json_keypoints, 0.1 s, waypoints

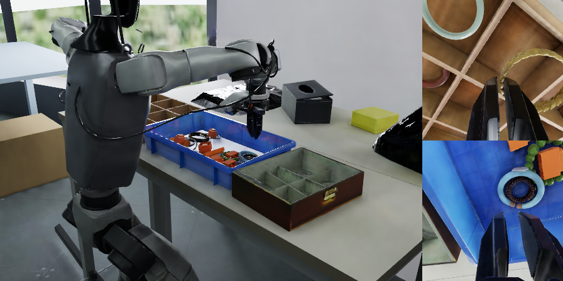R 315 -133 86, -2 -3 -100, 24 97 -3, 12. L 189 308 82, 0 -1 -100, -59 81 -1, 4. Camera -386 -800 454, 59 71 -37, 77 -64 0
{"right": {"points": [316.9, -129.3, 206.2, 311.0, -148.5, 86.8, 318.5, -117.4, 85.7]}, "left": {"points": [188.6, 310.0, 201.8, 181.9, 318.0, 81.6, 196.0, 298.6, 81.9]}}

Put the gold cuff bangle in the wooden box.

{"right": {"points": [318.7, -127.6, 181.6, 313.2, -144.7, 61.9, 320.6, -113.9, 61.3]}, "left": {"points": [188.8, 311.6, 187.3, 183.3, 317.5, 67.2, 194.9, 301.2, 67.5]}}
